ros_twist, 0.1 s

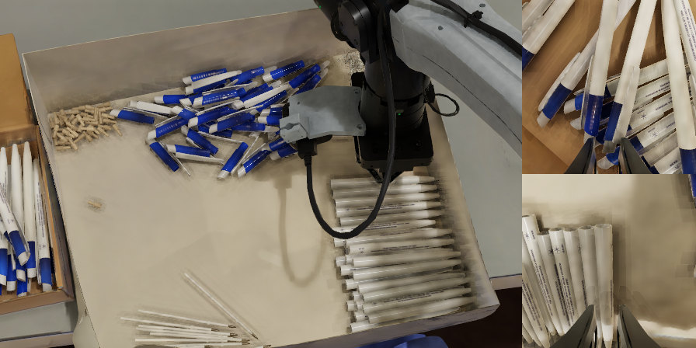R 351 -198 26, -28 3 -96, 95 -16 -28, 16. L 330 252 35, 24 28 -93, 69 -72 -4, 18. Camera 122 -28 856, 29 -6 -96, -20 -98 0

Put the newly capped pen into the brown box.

right_twist: {linear: {x: 0.000, y: 0.000, z: 0.000}, angular: {x: 0.00, y: 0.00, z: 0.00}}
right_gripper: {position: 0.015}
left_twist: {linear: {x: -0.008, y: -0.003, z: 0.179}, angular: {x: 0.01, y: 0.05, z: 0.00}}
left_gripper: {position: 0.017}
